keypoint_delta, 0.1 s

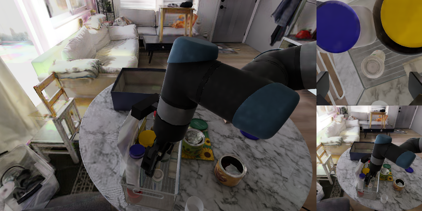R 14 367 232, -16 98 -10, 55 17 82, 85. Camera 518, 2 62 79, 100 -3 0

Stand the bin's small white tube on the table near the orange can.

R499502499505501504500498497
